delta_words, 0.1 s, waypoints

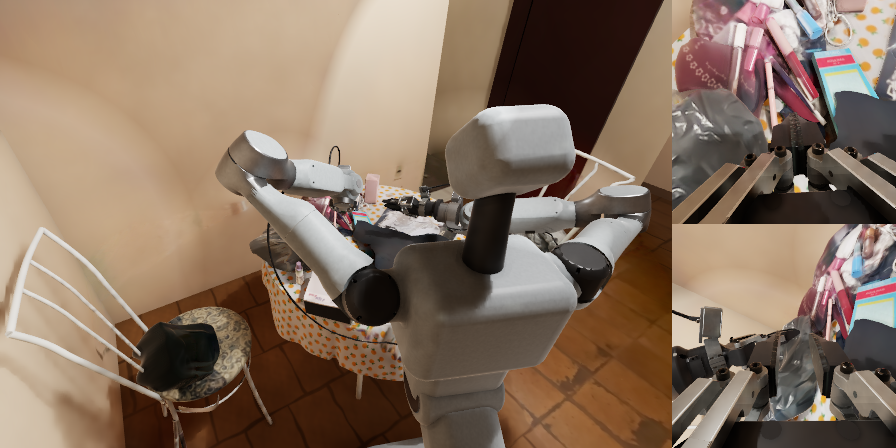R 170 652 1018, -85 19 50, 40 85 35, 26. L 19 715 1056, -1 77 64, 100 5 -4, 0. Camera 821, 0 59 81, 100 1 0

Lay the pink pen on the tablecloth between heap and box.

R right 1 tipaway 0 close 1 L left 4 down 9 away 5 tipleft 1 open 22
